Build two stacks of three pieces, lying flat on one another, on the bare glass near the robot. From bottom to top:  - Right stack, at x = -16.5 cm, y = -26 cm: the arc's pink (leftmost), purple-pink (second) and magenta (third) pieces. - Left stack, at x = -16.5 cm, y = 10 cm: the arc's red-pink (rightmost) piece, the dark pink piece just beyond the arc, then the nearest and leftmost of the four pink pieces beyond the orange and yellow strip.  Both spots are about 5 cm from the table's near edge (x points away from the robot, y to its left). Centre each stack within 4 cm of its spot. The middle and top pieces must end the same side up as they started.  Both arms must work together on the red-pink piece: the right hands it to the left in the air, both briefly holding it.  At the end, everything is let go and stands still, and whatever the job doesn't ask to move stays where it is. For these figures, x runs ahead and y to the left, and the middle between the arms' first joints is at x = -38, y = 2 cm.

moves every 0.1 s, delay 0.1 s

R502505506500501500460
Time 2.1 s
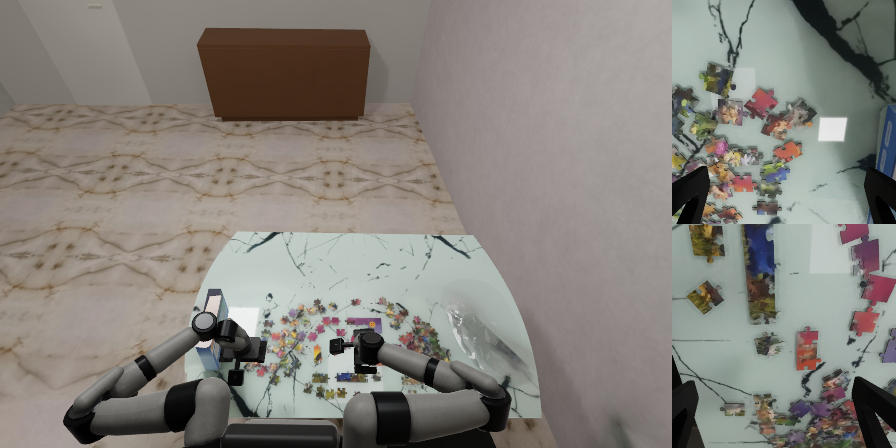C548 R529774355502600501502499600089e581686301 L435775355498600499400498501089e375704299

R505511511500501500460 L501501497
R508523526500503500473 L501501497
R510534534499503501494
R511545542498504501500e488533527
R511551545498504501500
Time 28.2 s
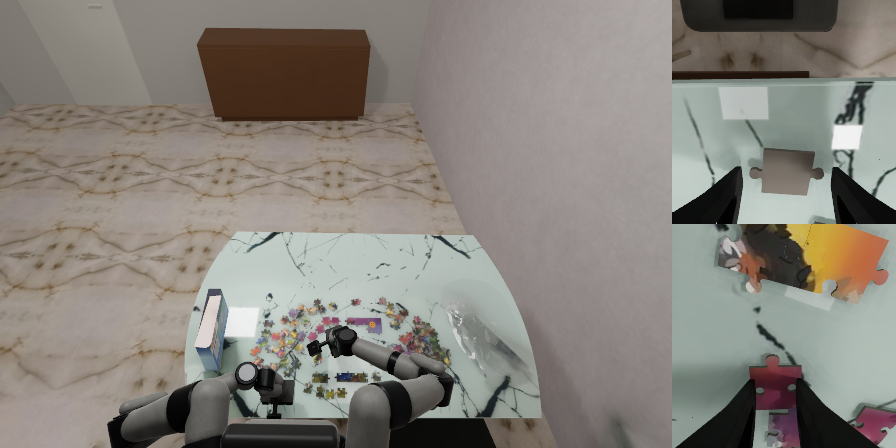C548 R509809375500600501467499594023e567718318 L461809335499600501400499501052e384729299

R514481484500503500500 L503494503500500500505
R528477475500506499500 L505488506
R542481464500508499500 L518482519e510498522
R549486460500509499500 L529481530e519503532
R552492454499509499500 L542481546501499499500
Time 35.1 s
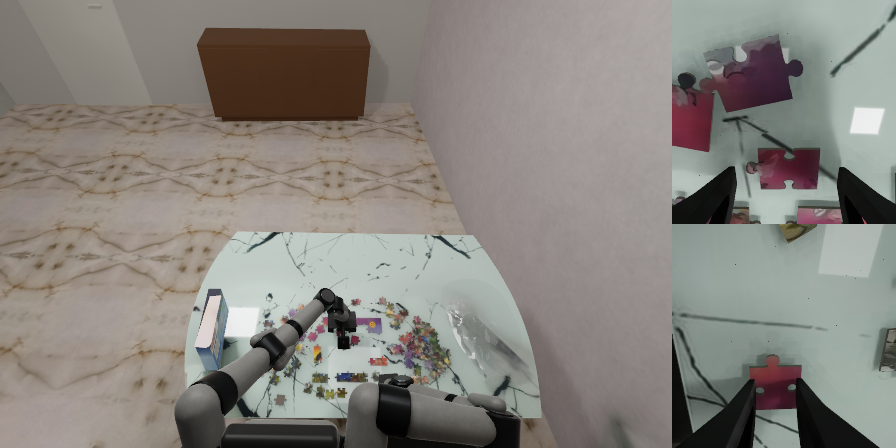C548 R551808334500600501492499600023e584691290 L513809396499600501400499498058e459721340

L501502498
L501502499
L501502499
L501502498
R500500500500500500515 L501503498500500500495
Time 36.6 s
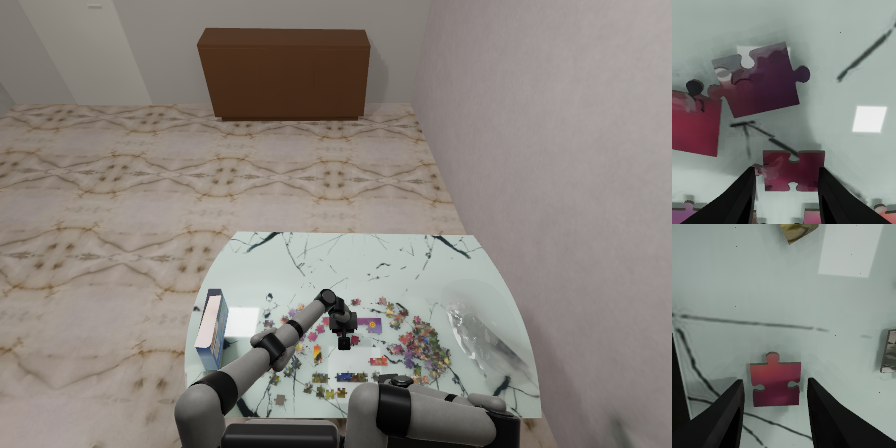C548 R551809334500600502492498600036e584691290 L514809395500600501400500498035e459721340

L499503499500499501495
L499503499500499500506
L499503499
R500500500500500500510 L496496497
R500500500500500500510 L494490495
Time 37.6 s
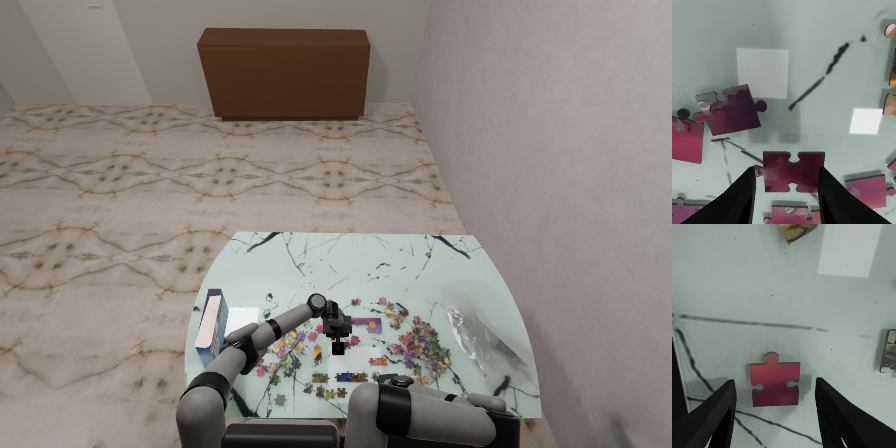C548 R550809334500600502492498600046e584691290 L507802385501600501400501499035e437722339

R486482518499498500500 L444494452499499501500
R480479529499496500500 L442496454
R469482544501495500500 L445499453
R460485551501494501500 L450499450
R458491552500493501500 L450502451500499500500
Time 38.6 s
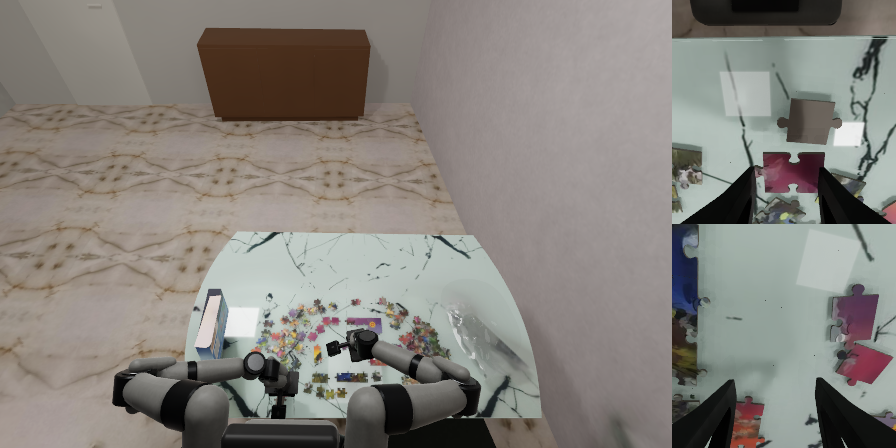C548 R522802374500600501478499598046e574707313 L462804335499600500400499502035e388708315

R480513522499497500500 L497508497
R488512510 L500503501
R494507502 L500501502
R500503501
hold
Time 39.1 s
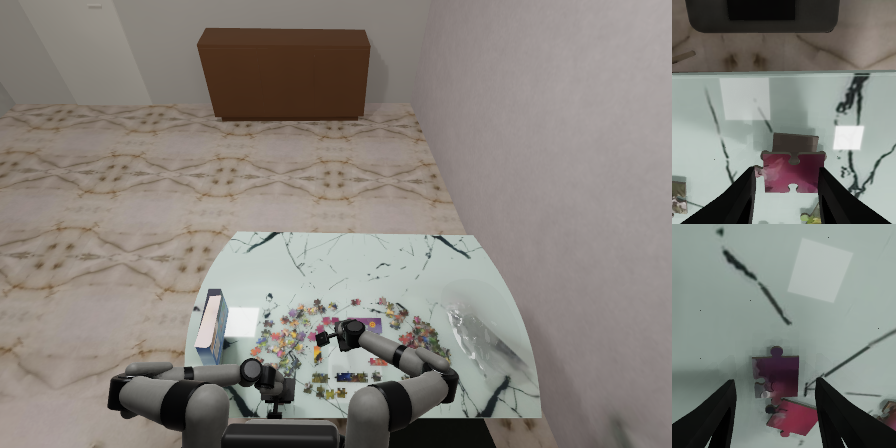C548 R516806380500600502476498597046e567714319 L462805335500600500400500502035e387708313

R502499501
R502500500
R503500500
R502500500
hold
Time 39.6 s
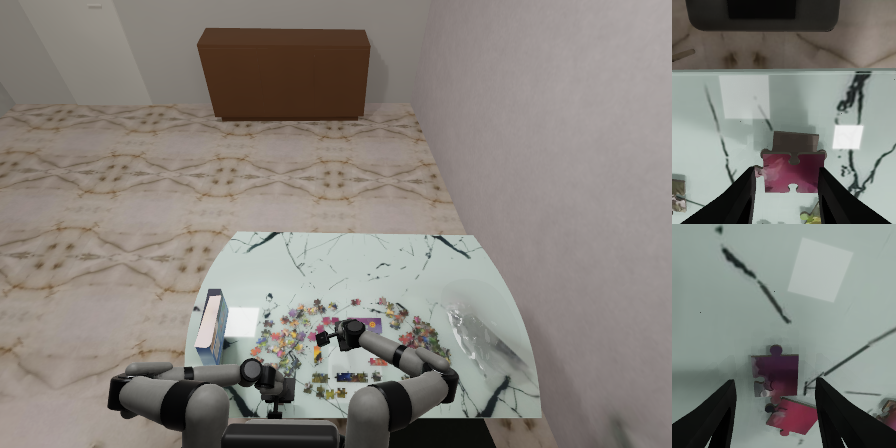C548 R516806380500600501475499597046e567714319 L462805335500600501400500501035e387709313

R502501501 L499502500
R503502501 L499504500
R503504500 L499505500
R503505499 L499505500
R502504500 L500504500
R501503501 L501504500
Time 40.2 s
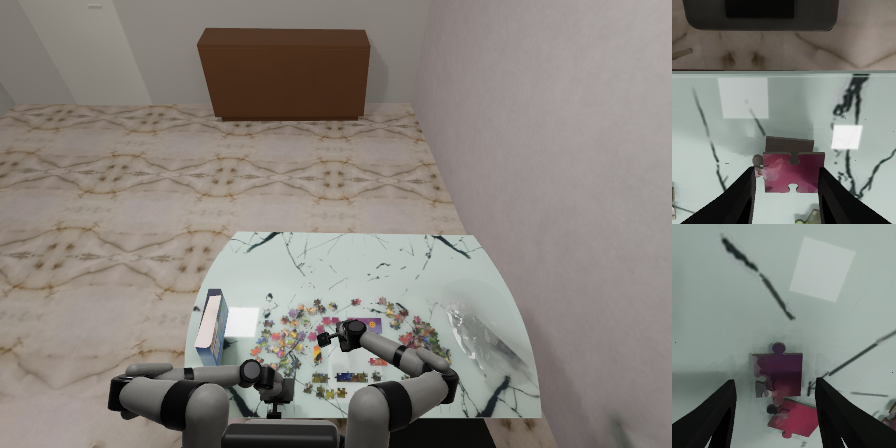C548 R518808380500600501476500597046e567714319 L461807335500600501400500500035e387709313

R500504501 L502504500
R500504501 L502503500
R499504501 L502502500
R498502501 L503501500
R498502502 L503500500
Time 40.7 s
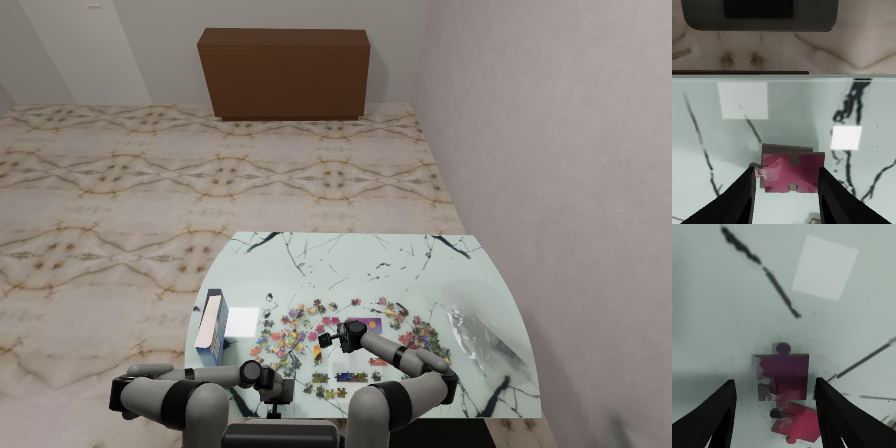C548 R519809380501600500476500597046e567715319 L461808335500600501400500501035e387710313

R498503502
R500500500 L500500500
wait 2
R498500501
R498502501
R498503500
R498503500
R499503500
R500503500
R500503500
R500503499
R500503500
R500503500
R500503499
R500503500500500500495 L500500500500500500515
R500503500500500500495 L500500500500500500515
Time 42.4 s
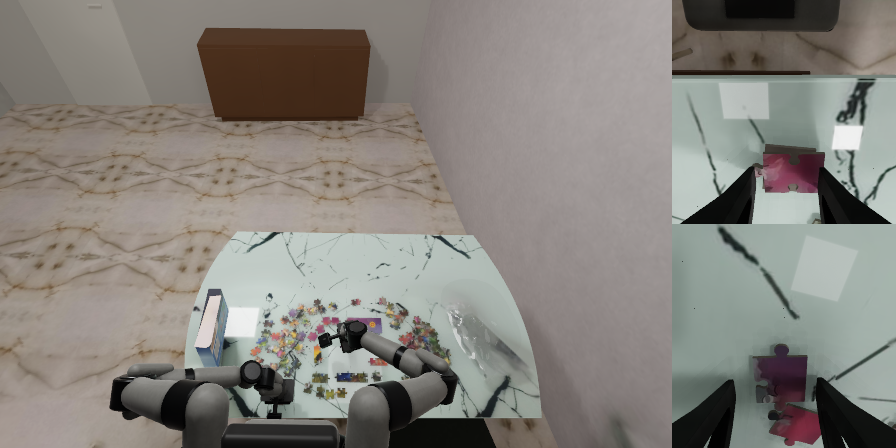C548 R519809380501600500476500597046e567715319 L461808335500600501400500501039e387710313

R500503500500500500492 L500500500500500500510
R500503500500500500492
R500502499500500500492
R500502499500500500492
R500501499500500500492
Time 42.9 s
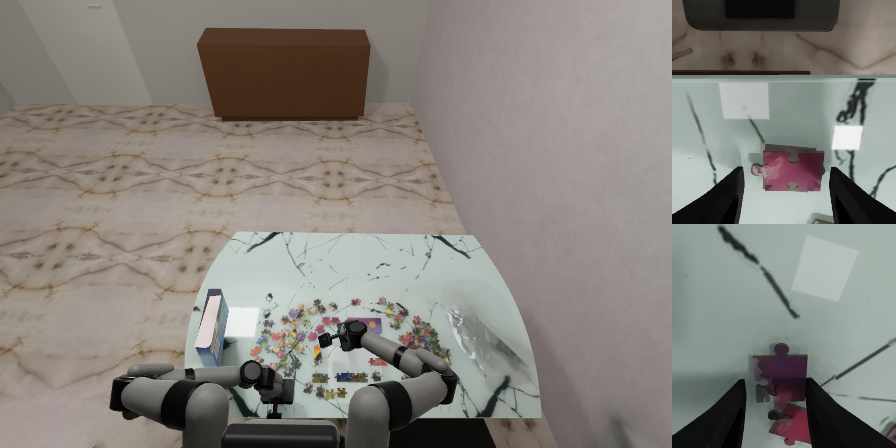C548 R519809380501600500476500597031e567715319 L461808335500600501400500501049e387710313

R500501499500500500492
R499500499500500500492
R499500499500500500492
R499500499500500500492
R500500499500500500495
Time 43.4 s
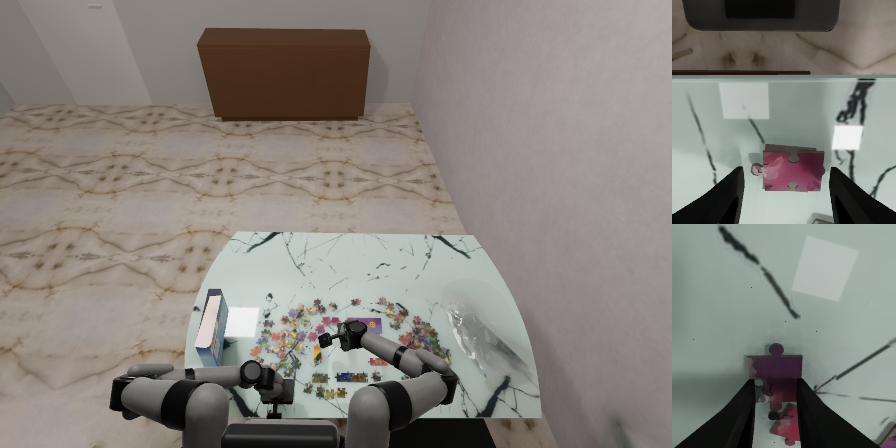C548 R519809380501600500476500597024e567715319 L461808335500600501400500501049e387710313

R500500499500500500495
R499501499500500500506
hold
hold
hold
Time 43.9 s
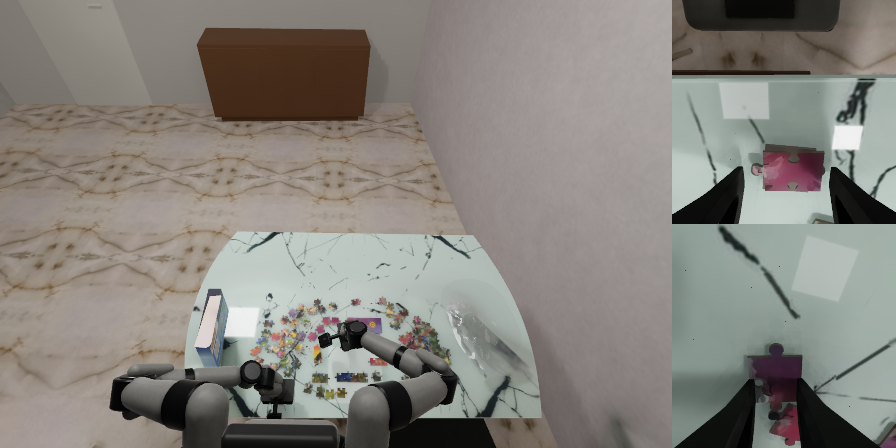C548 R519809380501600500476500597024e568714318 L461808335500600501400500501049e388710314

R501494498 L501494503
R503488496 L502488506500501500500
R511480483500502500500 L509483521499505501500
R523477471500504499500 L516479536500509501500
R534481460500505499500 L525482553501513500500
R540485454500506499500 L527487555500515500500
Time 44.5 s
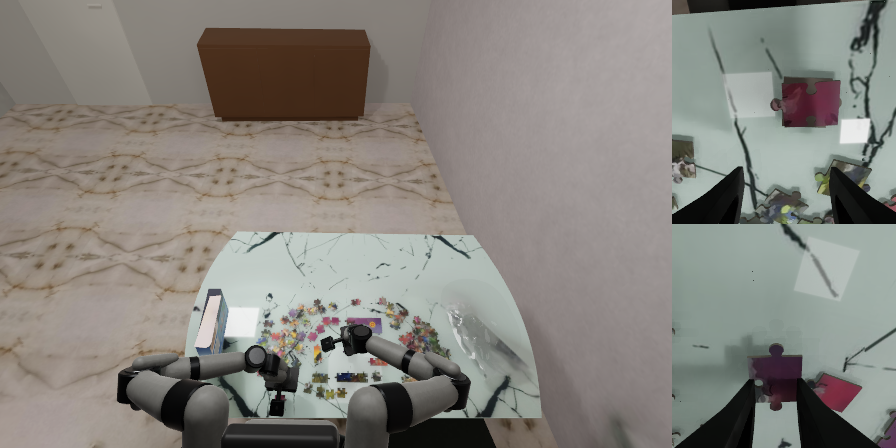C548 R524802370499600501479499598023e574706311 L466802348500600501401500512049e394710320

R542491449499506499500 L530492558500515500500
R542494449500506499500 L533494557500515500500
R541498449500506500500 L534499556499515499500
R539502446499506500500 L536501556499516499500
R534508451499506500500 L532506549500514499500e563518522
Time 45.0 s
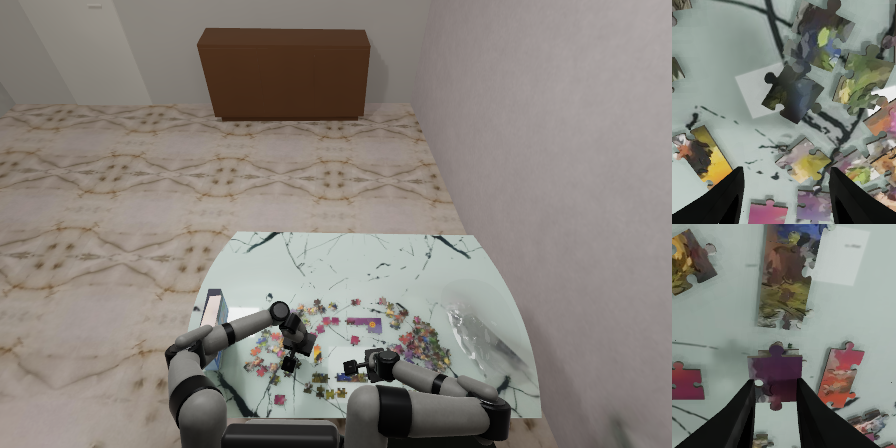C548 R544799346501600502488498599023e583692295 L478801379498600501407498536049e415715335

R528512458499505500500 L531510540500513499500e564517516
R516513474499503500500 L522516519498508499500
R507513486 L516516503497504499500
R502508495 L509509497498502499500
R500504497 L503502498
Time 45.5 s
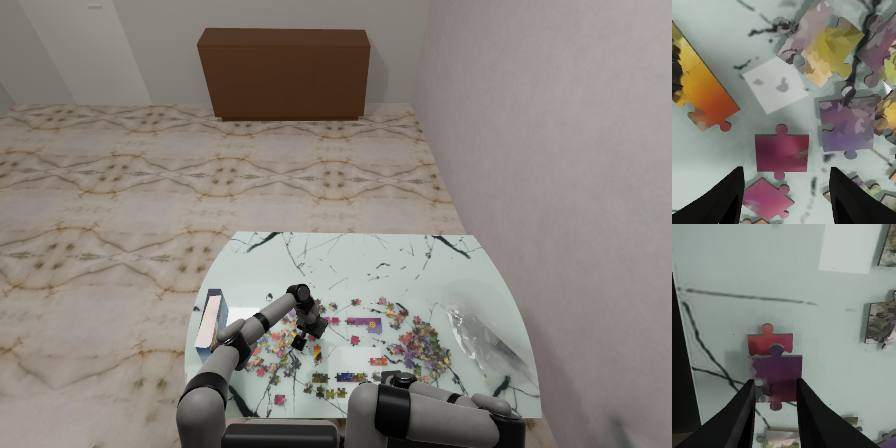C548 R553804335501600501493499600023e584687288 L486806391499600501411499547049e436720341

R498501500 L501500498
R498501500
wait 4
R499502499 L500501500
R499504499 L502502500
R499505498 L503503502
R499506498 L503504502
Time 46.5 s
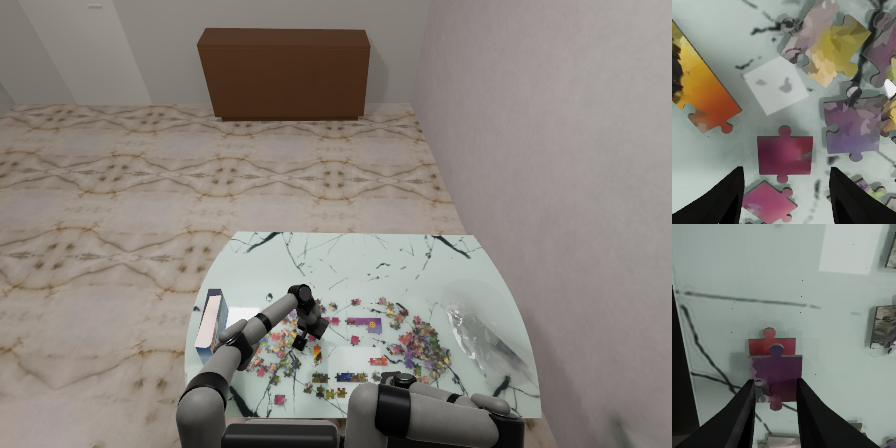C548 R552805335501600501493499600023e585688288 L486806391499600501412499547049e437721341

R499505498 L503504501
R500505499 L503504500
R500505499 L501505499e505494501
R500504499 L500505499e504494502
R500502500 L500503502
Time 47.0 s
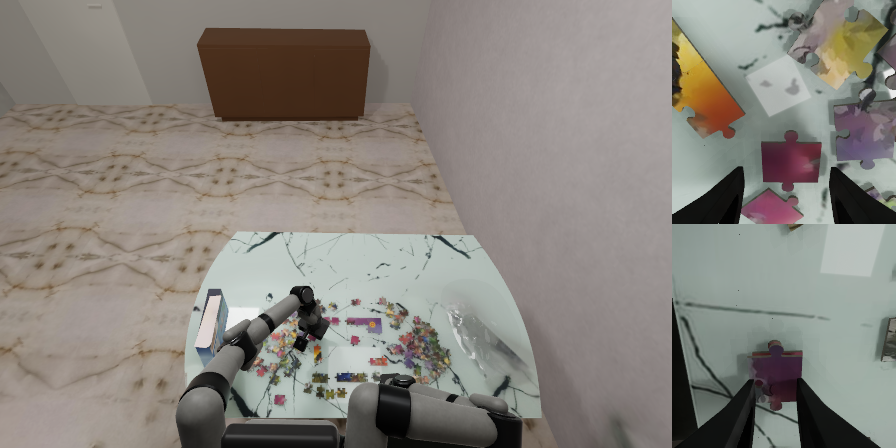C548 R552808334500600501493499600023e585689289 L487809391499600500412499547049e440721341

R501502501 L502502503
R501501501 L501503503
L500500500500500500500
R500500500
hold
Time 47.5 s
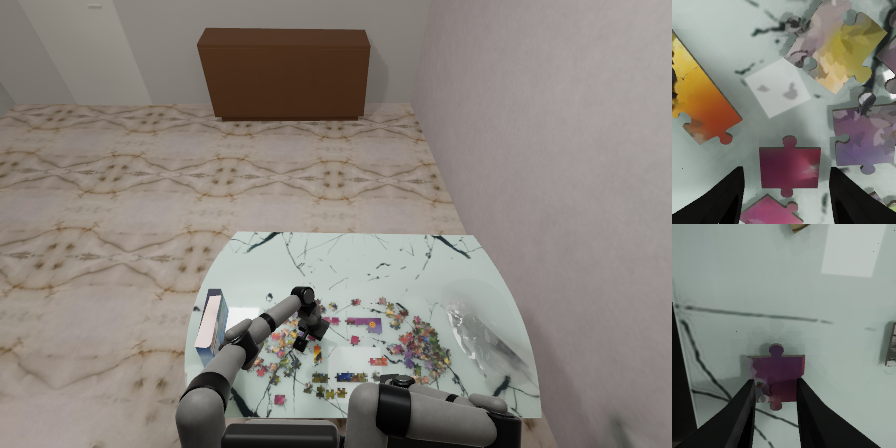C548 R552808334500600500493500600023e585690289 L487809391499600499412499548049e441720342

hold
L500502501
L500503501
L500503501
L499503501
L500502501
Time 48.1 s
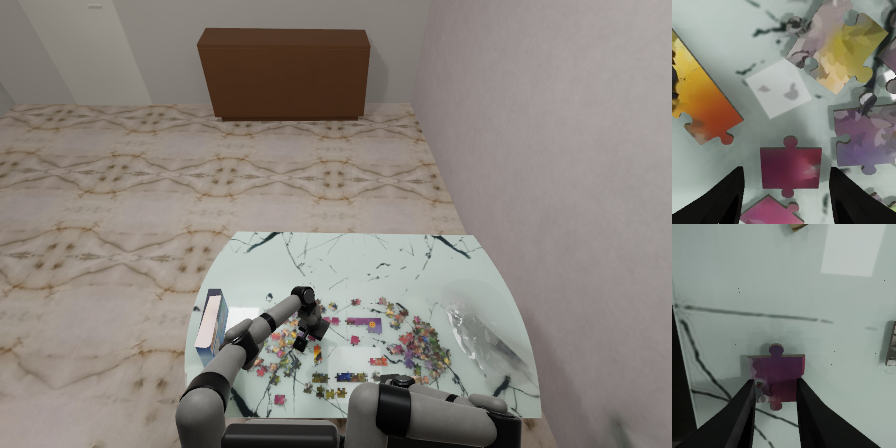C548 R552808334500600500493500600023e585690289 L487809391499600499412500548049e441720342

L500503501
L500503501
L500503500
L500503500
L500502501
R500500500500500500515 L500502501501499500495
R500500500500500500515 L500502501501499500495
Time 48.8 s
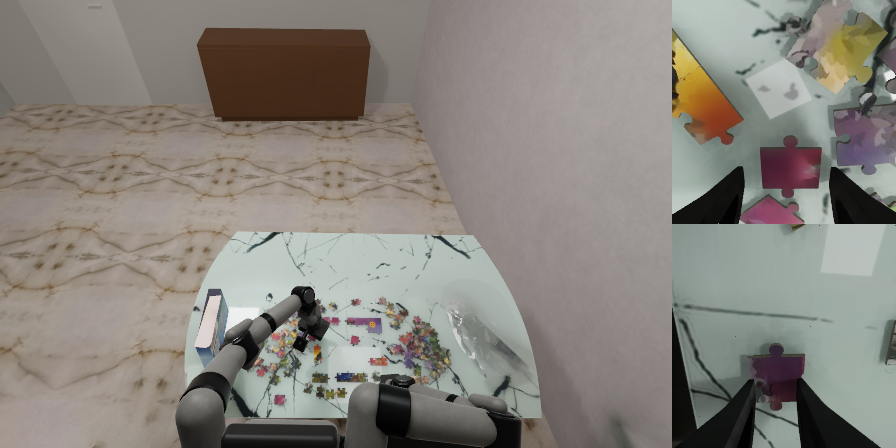C548 R552808334501600501493499600027e585690289 L487809391499600499412500548047e441720342

R500500500500500500510 L500502501501499500492
L499502501500500500492
L498502501500500500492
L499502500500500500492
L499502499500500500492
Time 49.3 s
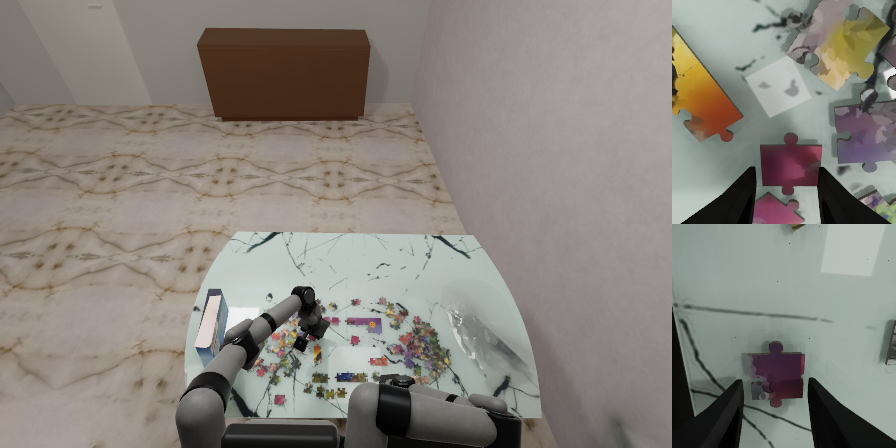C548 R552808334501600501493499600037e585690289 L487809391499600500412499548033e441720342

L499502500500500500492
L500502500500500500492
L500502499500500500492
L500502499500500500495
L500502500500499500506
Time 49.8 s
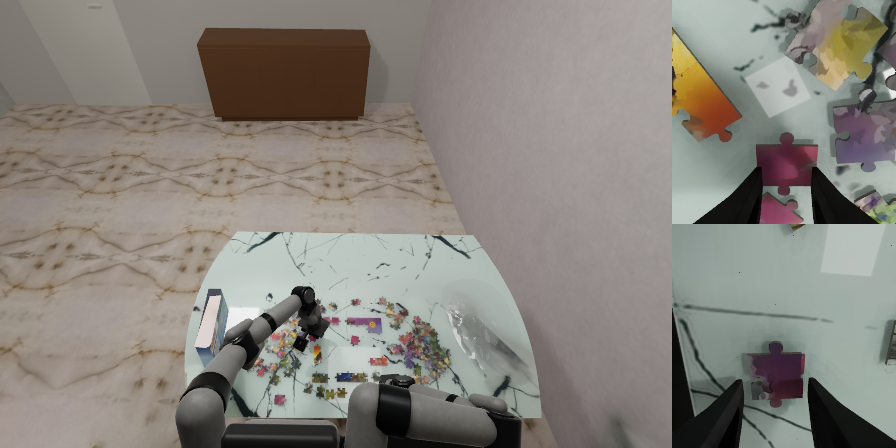C548 R552808334501600501493499600037e585690289 L487809391499600500412499548027e441720342

hold
L500502499
L500502499
hold
hold
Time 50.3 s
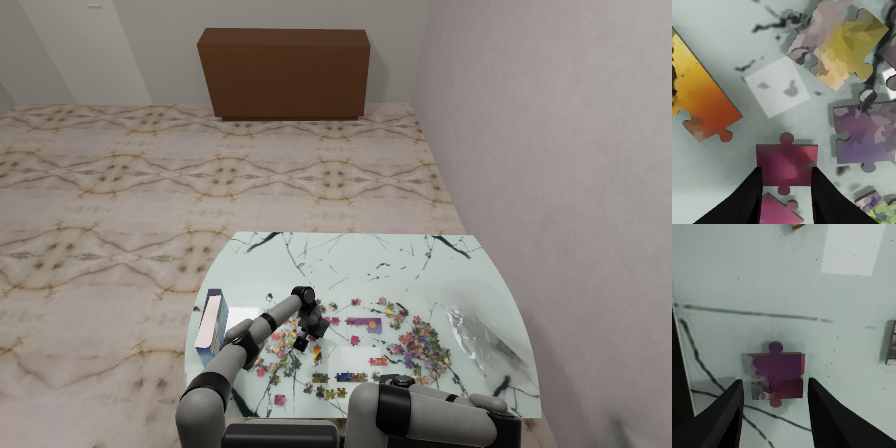C548 R552808334501600501493499600037e585690289 L487809391499600500412499547027e441720342

hold
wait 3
R499494502500500500522 L499495498
R498488505500501500522 L498489495
R489483519499503501512 L487482481501495500500
R483480532499505500500 L478477471501491501500
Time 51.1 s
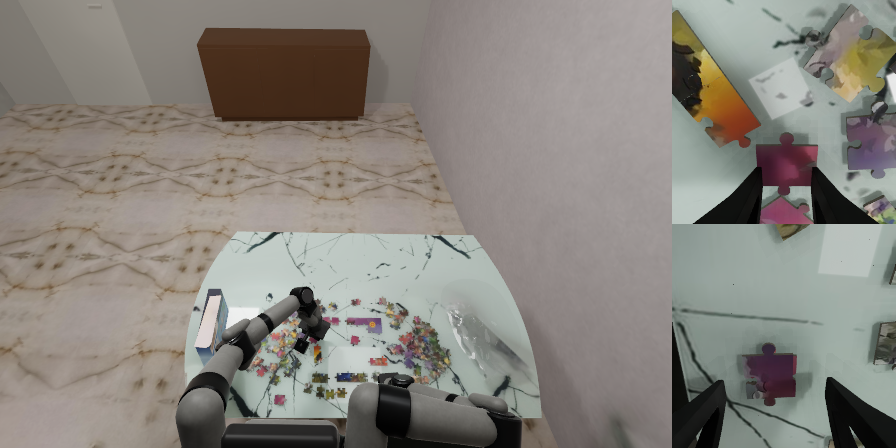C548 R551806335501600500495500600058e584691291 L489806387502600500410502544027e432719339

R475482549501506500500 L464481457500488502500
R465486554500506502500 L457486453502485503500
R464492555499507502500 L458491445501485502500
R468496556499508501500 L460494445500485501500
R466501555499507502500 L462499446500485501500
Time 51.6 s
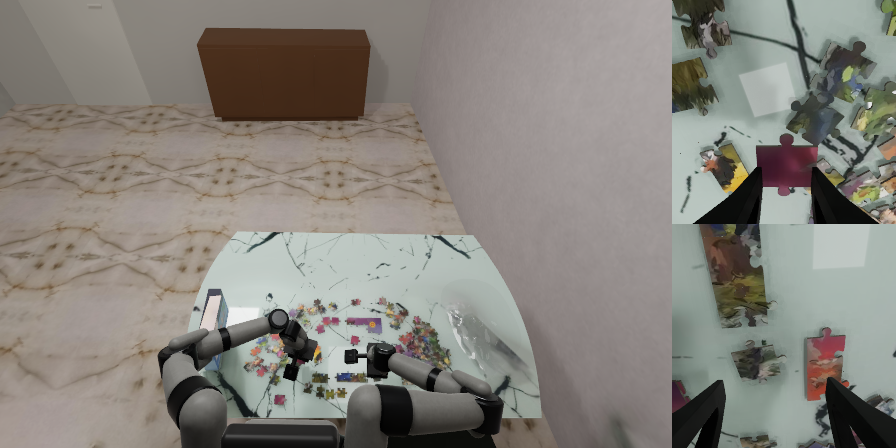C548 R540800359502600501507499600058e581699302 L476799364501600501403501525027e405713330

R464504555500507502500 L463503443500485501500
R469509547500506501500 L467509448501487502500
R471512541499505501500 L471513458501488501500e474497466
R481513525499503501500 L483513476501493500500e485504478
R488511513 L491514485
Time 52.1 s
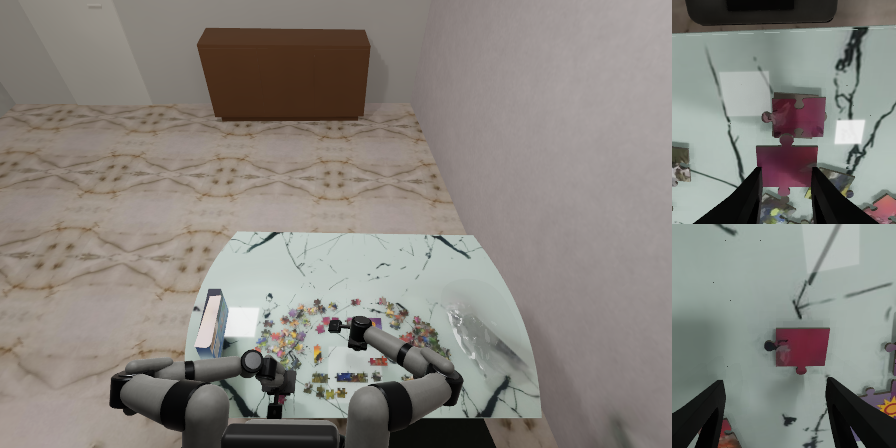C548 R526804384501600501519498598058e569714319 L460803337499600501400499501027e387708314

R495506503 L499507497
R501504500 L500501501
hold
hold
hold
hold
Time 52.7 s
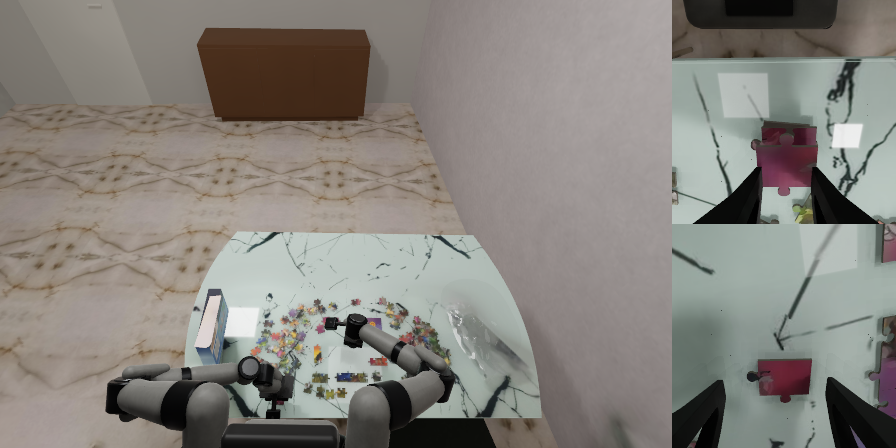C548 R524806385500600501519499598058e566716321 L460804337500600501400500501027e386709312

hold
hold
R501502500 L500502501
R502503500 L499504501
R502505500 L500505501
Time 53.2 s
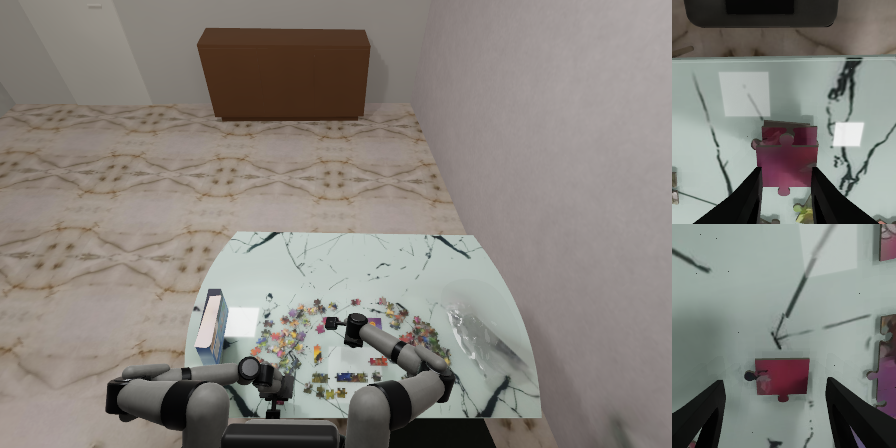C548 R525806385500600501519499598058e566716321 L460805337500600502400500502027e386709312

R502505499 L500505499
R502504500500501500500 L502503499
R500503500 L502504499
R500504500 L502505500
R500504500 L502504500
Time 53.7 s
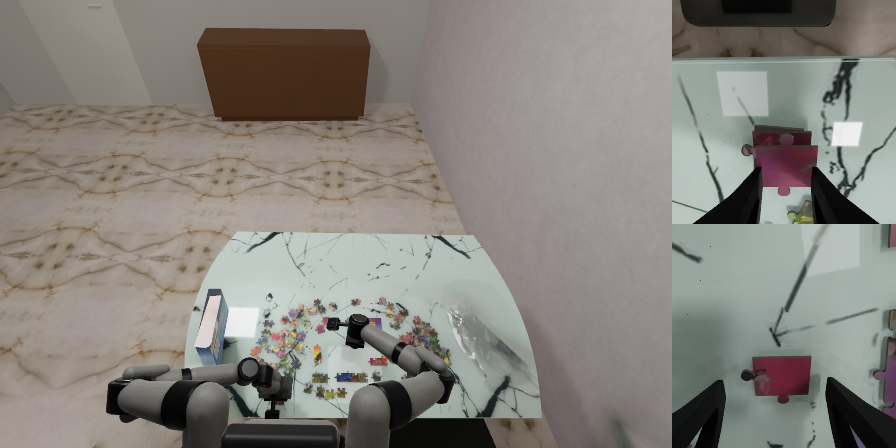C548 R526808385500600500520500598058e566717320 L459807337500600502400499501027e386710311

R499504500 L503503500
R498503501 L503502500
R498503501 L503501500
R498504501 L502500500
R498504502 L502500500
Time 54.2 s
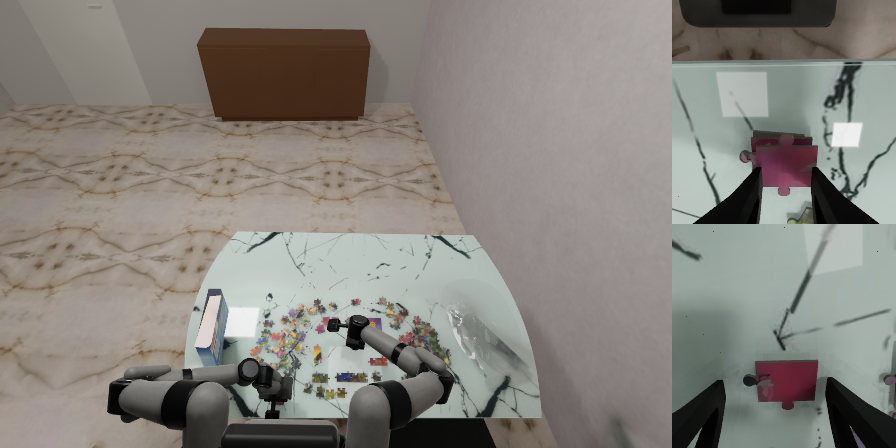C548 R527810384500600499520501598058e566718320 L459808337500600502400499501027e386711312

R500500500500500500500 L500500500
hold
R500499499
hold
R499501500
R498503500
R498502500
R500502500
R500502499
R500502499
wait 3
R500502499
R500502499500500500495 L500500500500500500515
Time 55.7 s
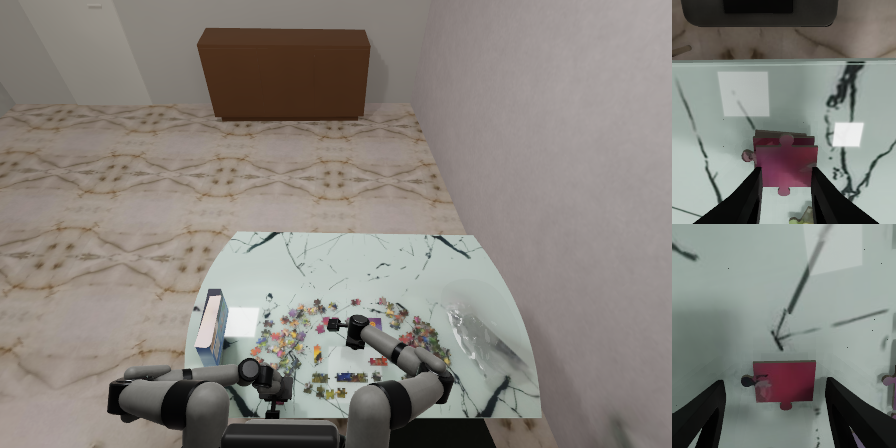C548 R527810385500600500521500598058e566718320 L460808337500600502400500501027e386711312

R500502499500500500495 L500500500500500500515
R500502499500500500492 L500500500500500500510
R499502499500500500492
R500502499500500500492
R499502499500500500492
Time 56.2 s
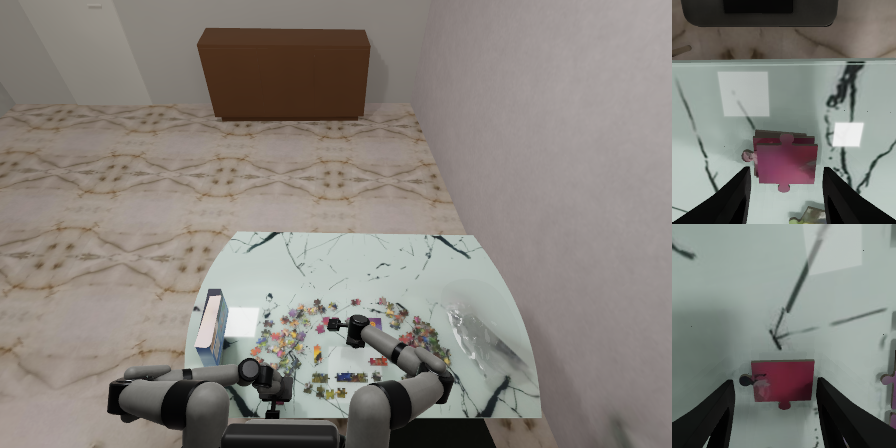C548 R527810385500600500521500598045e566718320 L460808337500600502400500501041e386711312

R499502499500500500492
R499502499500500500492
R499501499500500500492
R499501499500500500492
R499501498500500500495
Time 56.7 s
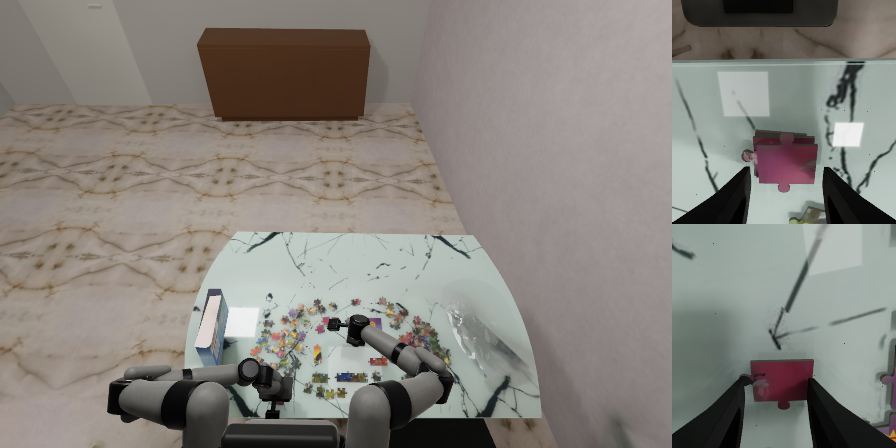C548 R527810385500600500521500598036e566717320 L460808337500600502400500501041e386710311

R500495496500499500495 L500495500
R501489494500499500506 L500490500
R507480481500497500500 L495479499
R516476468500495500500 L493469500
R527479455501494499500 L487466500
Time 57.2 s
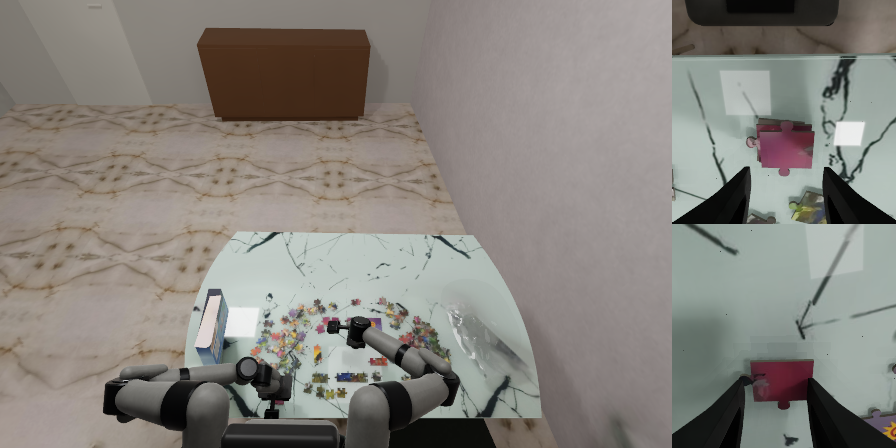C548 R527804378498600499516501599036e571712315 L459801337501600502400501502041e385706310

R533484448501493498500 L485468500
R532490442500492499500 L488477500
R530492443500492499500 L491485500
R531496443501493499500 L495493499
R530500442501493499500 L498496500
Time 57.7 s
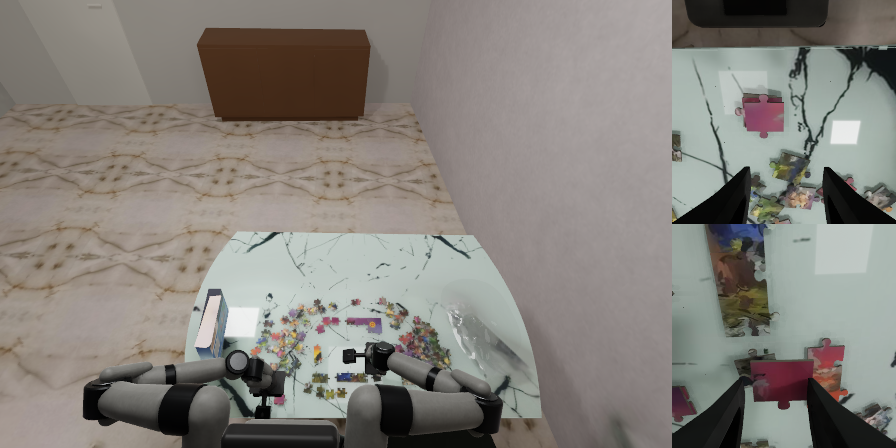C548 R542799351500600500501500600036e582696298 L454791336500600502400500502041e382697307

R527505450501494499500 Le503492504
R522510456500494500500 Le504491505
R512511473500496500500
R505511486 L502499501
R500506497
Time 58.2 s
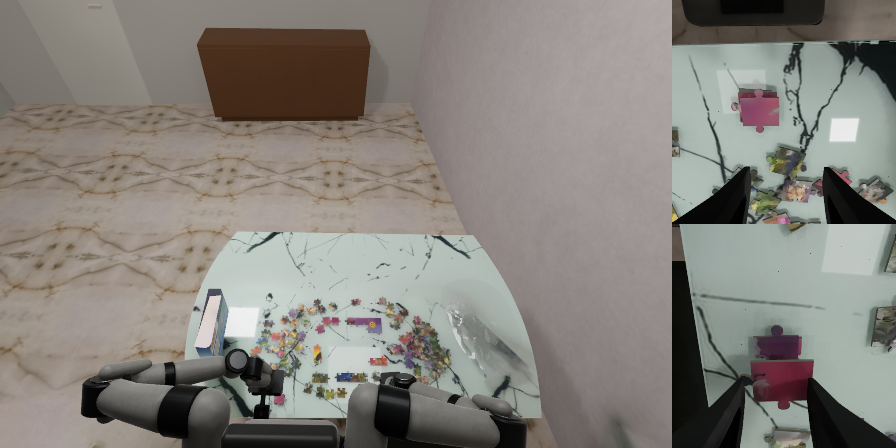C548 R552804333501600500493500600036e584686287 L454790337499600502400499503041e382694307

R499503498
R497501500
R497500500
R497500500
R498500500
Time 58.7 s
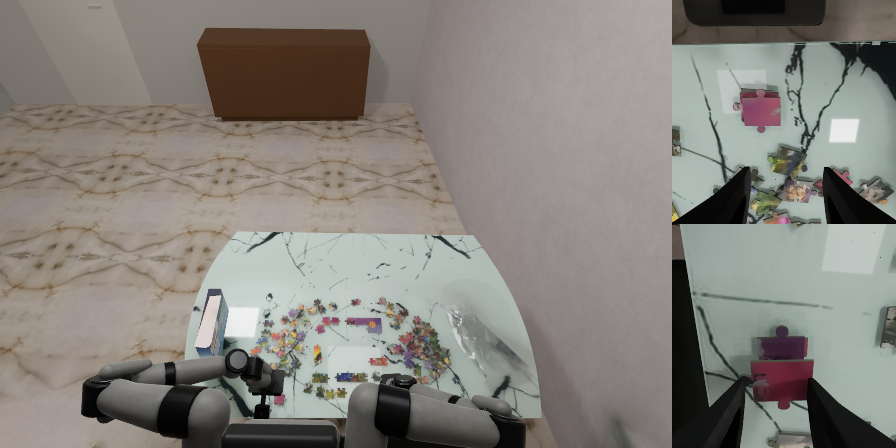C548 R552804333501600500494500600036e585687287 L454790337500600502400500502041e382694307

R498500500
R498500500
R498500500
R498500500
R498500500
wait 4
R499502500
R499504501
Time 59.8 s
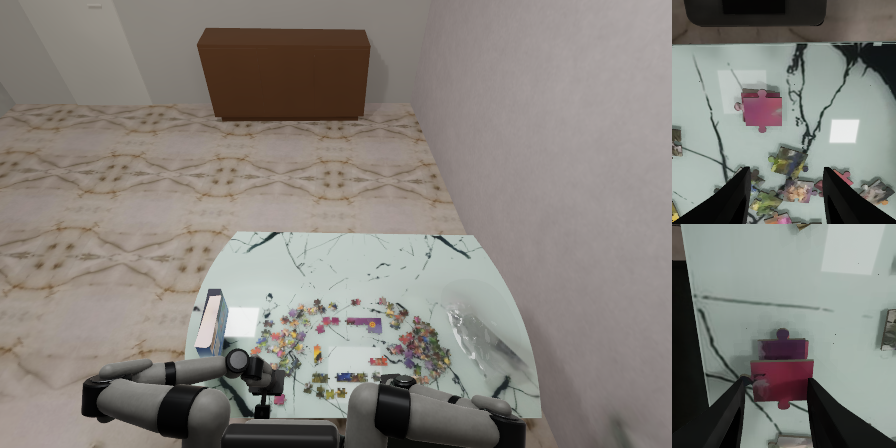C548 R552805333501600501493499600036e585687287 L454790337500600502400500502041e382694307

R500506501
R502506500
R502506501
R502506501
R503504501
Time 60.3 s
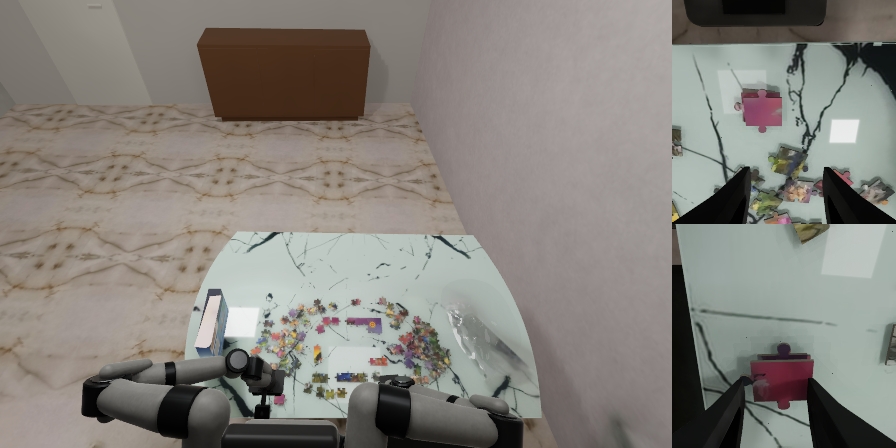C548 R550807332500600500493500600036e585689288 L454790337500600502400500502041e382694307

R503502501
R503501502
R503501502
R503501502
R504500502
R503500502
R503500502
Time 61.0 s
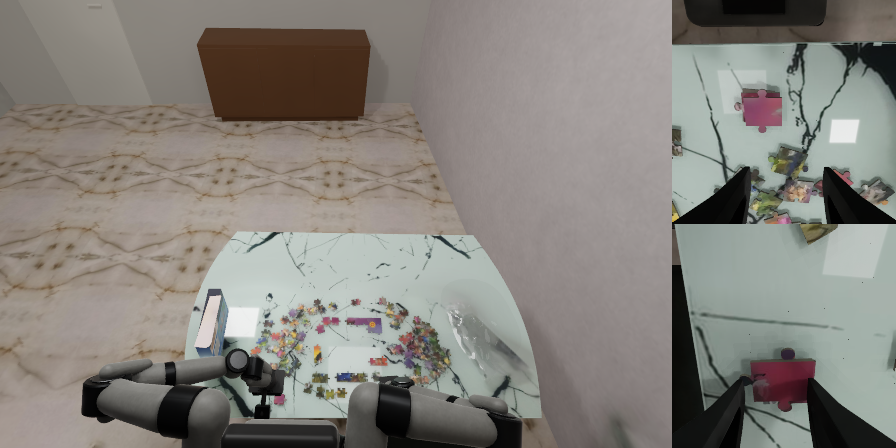C548 R551808332500600500493500600036e585690289 L454790337500600502400500502041e382694307

R502500502
R502499502
R502499502
R502499503
R502499502
R502499502
R502499502
R502499502
R502499502
R502500502
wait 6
R500500500500500500515
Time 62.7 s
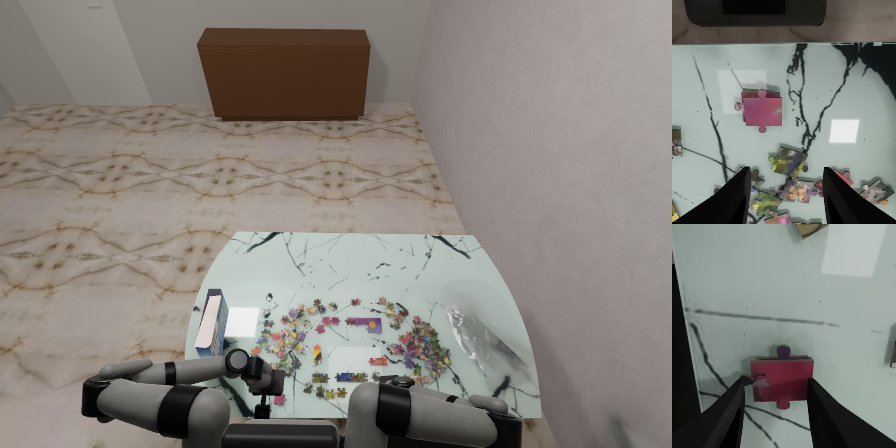C548 R551808333500600500493500600036e585690289 L454790337500600502400500502041e382694307

R500500500500500500515
R500500500500500500510
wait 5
R500495500
R500490500
R501479500
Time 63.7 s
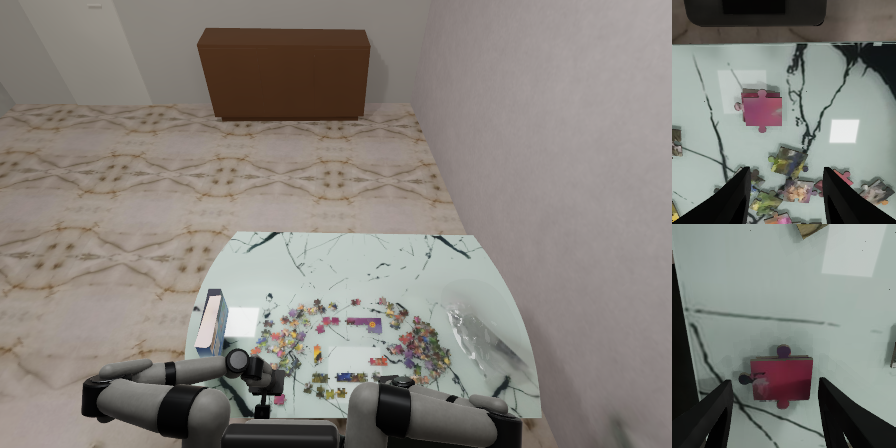C548 R551807333500600501493499600049e584688288 L454790337500600502400500502041e382694307

R502468499
R505464498
R505466495
R503476495
R500485495
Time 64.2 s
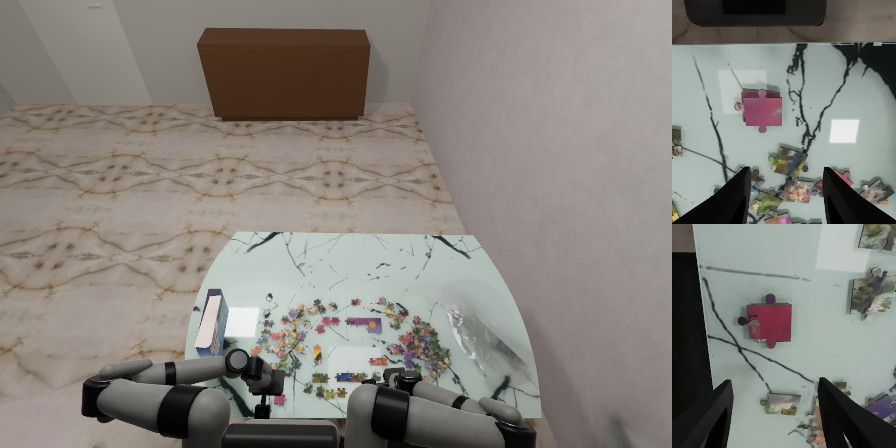C548 R554793335502600503493497600049e584679283 L454790337500600502400500502041e382694307

R498494494
R496497494
R496499495
R495499495
R495499495
R495499495
R495499495
R495499495
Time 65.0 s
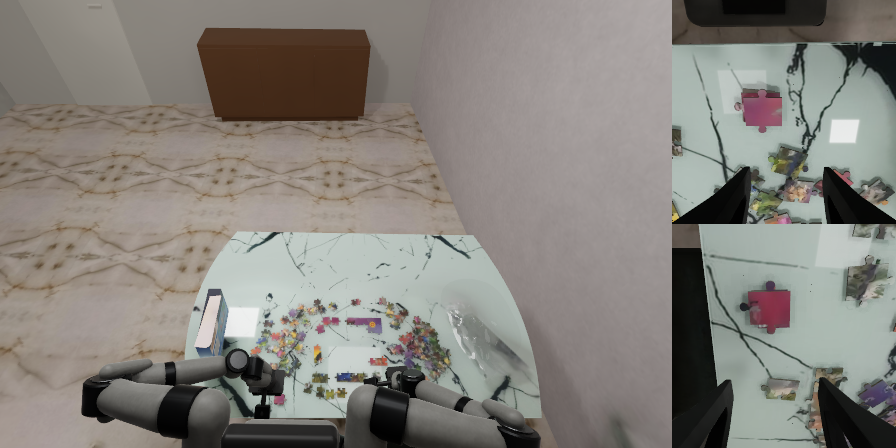C548 R554791334501600502493498600049e583676281 L454790337500600502400500502041e382694307

R497499496
R499500498
hold
hold
hold
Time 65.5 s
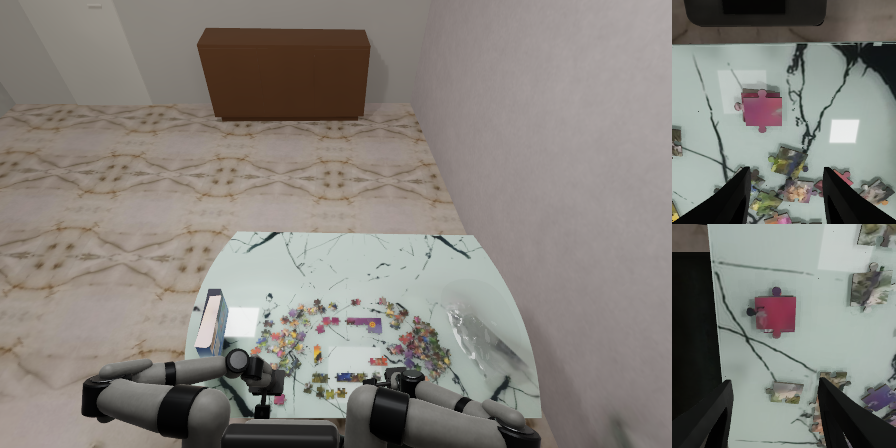C548 R554791333501600501493499600049e583676280 L454790337500600502400500502041e382694307

hold
hold
hold
hold
hold
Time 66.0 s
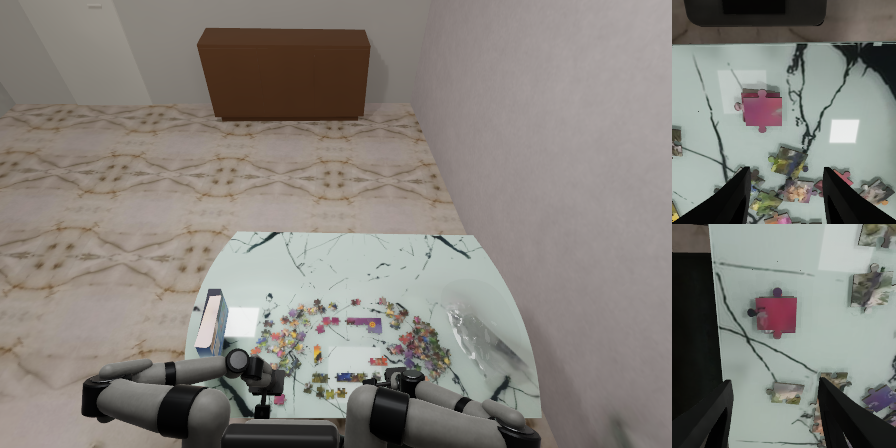C548 R554791333501600501493499600049e583676280 L454790337500600502400500502041e382694307

hold
hold
hold
hold
hold
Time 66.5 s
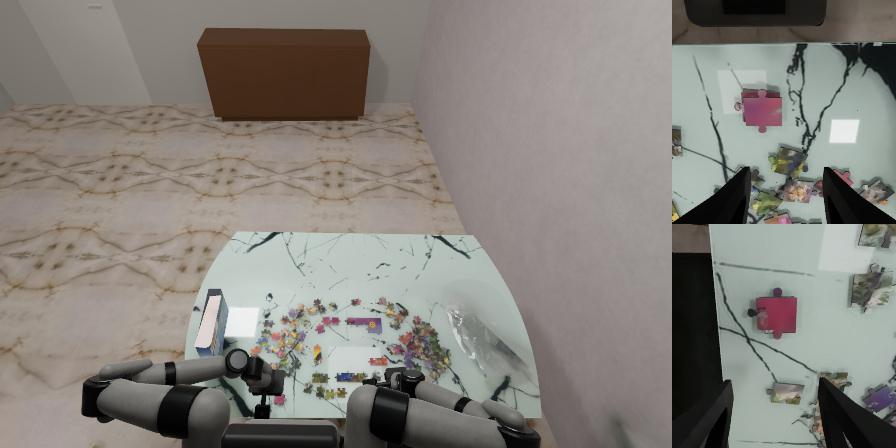C548 R554791333501600501493499600049e583676280 L454790337500600502400500502041e382694307

done
